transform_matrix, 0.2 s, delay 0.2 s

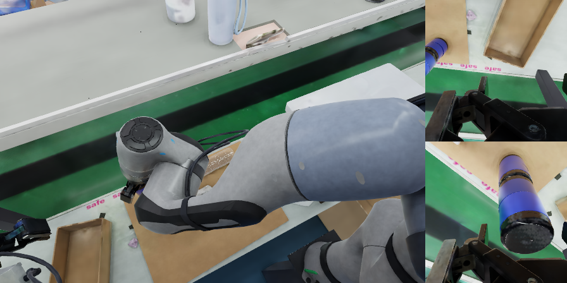R 450 136 204, 23 22 -95, -70 72 0, 88. L 341 363 350, 17 3 -99, -16 99 0, 88. Camera 138 40 852, 45 -22 -87, -43 -90 0
right matrix: -0.681 -0.697 0.225 0.450 -0.661 0.717 0.222 0.136 -0.316 0.003 -0.949 0.204; gripper: 0.088
left matrix: -0.972 -0.162 0.168 0.341 -0.160 0.987 0.026 0.363 -0.170 -0.001 -0.986 0.350; gripper: 0.088

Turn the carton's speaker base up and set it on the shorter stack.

right matrix: -0.703 -0.680 0.210 0.445 -0.648 0.733 0.207 0.113 -0.295 0.009 -0.955 0.248
left matrix: -0.972 -0.162 0.167 0.341 -0.160 0.987 0.026 0.363 -0.169 -0.002 -0.986 0.350
